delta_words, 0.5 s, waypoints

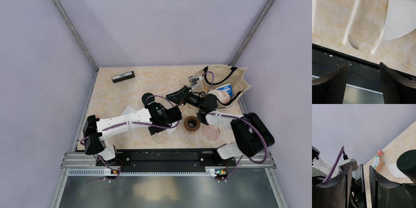R 47 584 382, -90 -28 33, 4 70 72, 29. L -11 708 248, -10 93 34, 92 -4 38, 53. Camera 854, -3 87 50, 100 3 0

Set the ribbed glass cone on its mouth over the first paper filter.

R right 0 tipaway 0 open 1 L left 13 up 3 near 2 tipleft 3 open 1
